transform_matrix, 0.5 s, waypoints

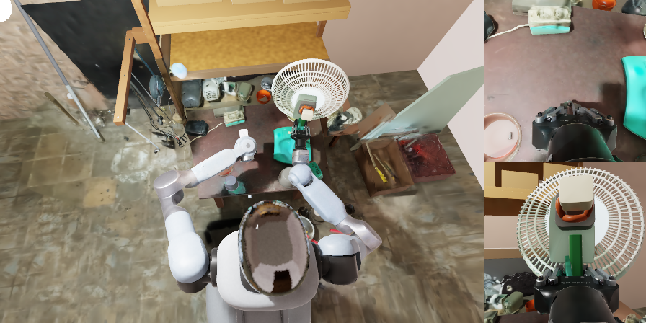R 655 -250 260, 98 -14 10, -14 -99 0, 34. L 588 4 48, 39 -8 -92, 3 -99 10, 13. Camera -34 52 1243, 43 -1 -90, -5 -100 -2
right matrix: -0.100 -0.142 0.985 0.655 0.009 -0.990 -0.142 -0.250 0.995 -0.005 0.100 0.260; gripper: 0.034
left matrix: 0.921 0.034 0.388 0.588 0.069 -0.995 -0.076 0.004 0.383 0.097 -0.919 0.048; gripper: 0.013

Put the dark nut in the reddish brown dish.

right matrix: -0.100 -0.141 0.985 0.655 0.009 -0.990 -0.141 -0.250 0.995 -0.006 0.101 0.260; gripper: 0.000
left matrix: 0.912 0.000 0.411 0.539 0.061 -0.989 -0.135 0.115 0.406 0.148 -0.902 0.061; gripper: 0.007
